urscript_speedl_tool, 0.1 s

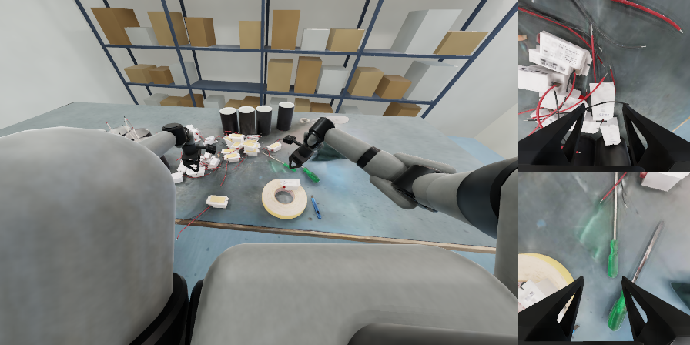R 179 480 522, -25 94 21, 67 1 74, 59. L -298 488 511, 0 100 -1, 19 -1 -98, 59. Base. Camera 547, 0 72 69, 100 -1 0

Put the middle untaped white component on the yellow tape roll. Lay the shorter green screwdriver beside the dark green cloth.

speedl(in_tool([0.038, 0.024, 0.015, -0.06, -0.10, 0.10]), a=5) # right
rq_move(85) # right
speedl(in_tool([0.000, 0.000, 0.000, 0.00, 0.00, 0.00]), a=5) # left
rq_move(85) # left
set_base([0.000, 0.000, 0.00])
